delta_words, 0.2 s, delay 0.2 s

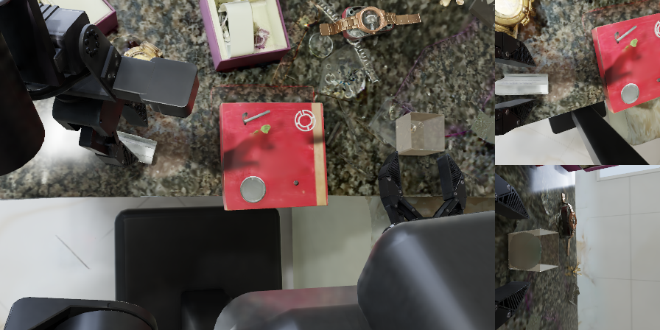R 431 670 80, 3 22 97, 100 0 -3, 85. L -17 656 86, 29 93 -23, -24 -16 -96, 47. Camera 693, 22 97 8, 98 -22 0

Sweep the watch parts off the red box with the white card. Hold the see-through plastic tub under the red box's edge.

R down 3 away 16 tipaway 0 close 1 L right 4 down 15 near 6 tipaway 0 close 1
